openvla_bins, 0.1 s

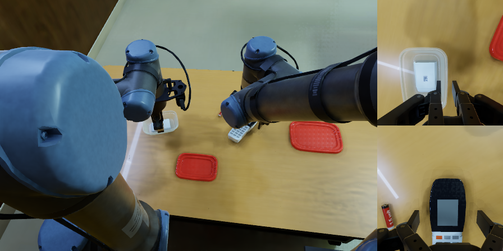R 204 -15 915, 7 59 81, 79 46 -41, 88. L -95 4 878, 6 58 81, 18 79 -58, 20. Camera 760, -7 -59 -81

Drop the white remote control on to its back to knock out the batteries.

128 128 127 128 128 128 243 128 128 128 128 128 128 56
